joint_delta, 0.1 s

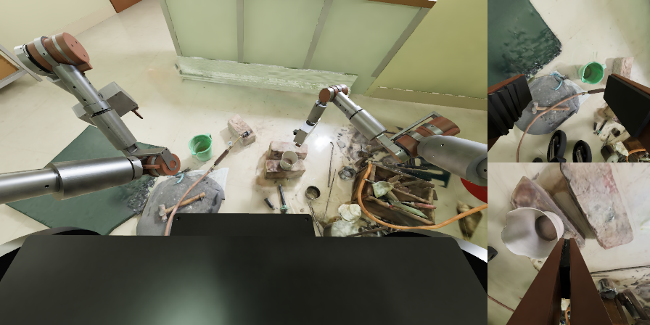R joints -43 65 53 -58 52 95 -25, 647 -296 236, -12 9 -99, 77 -63 -15, 0. L joints -132 -107 74 -120 34 135 -18, 589 442 465, 30 -1 -95, 60 -77 19, 72. Torso joints 10. Base. Camera 154 -1 930, 48 0 -88, 1 -100 1

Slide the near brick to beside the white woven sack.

R502499501502500500497500 B500500500
